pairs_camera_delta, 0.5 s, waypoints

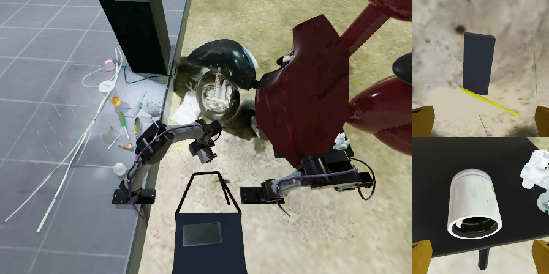R 590 100 861, 16 -58 80, 99 13 -10, 78. L -23 72 979, -5 44 90, -86 43 -26, 80. Camera 896, 1 -46 -89

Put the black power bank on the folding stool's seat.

R: position x=+0 y=+0 z=+0 rotation rx=+0.1 ry=+0.0 rz=+0.0 grip=+1 | L: position x=+2 y=+15 z=+61 rotation rx=-1.6 ry=+4.3 rz=+4.4 grip=-1
